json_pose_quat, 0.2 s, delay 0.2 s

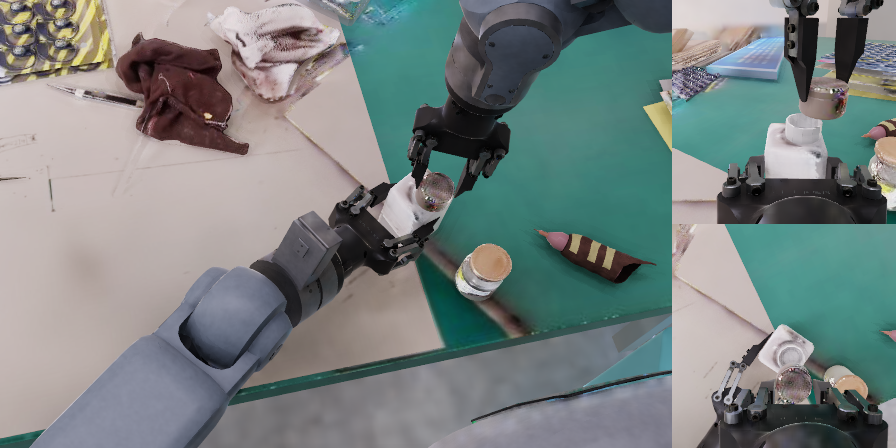R 407 -85 143, 0 -1 -100, -42 -91 1, 39. L 433 -89 55, 47 -81 -34, -86 -50 0, 58. Camera 38 199 852, 43 -21 -88, -23 -97 12
{"right": {"position": [0.407, -0.085, 0.143], "rotation": [0.003, 0.977, -0.214, 0.000], "gripper": 0.039}, "left": {"position": [0.433, -0.089, 0.055], "rotation": [0.287, 0.710, -0.408, 0.497], "gripper": 0.058}}

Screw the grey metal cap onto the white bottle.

{"right": {"position": [0.426, -0.091, 0.125], "rotation": [0.000, 0.976, -0.216, -0.002], "gripper": 0.000}, "left": {"gripper": 0.017}}
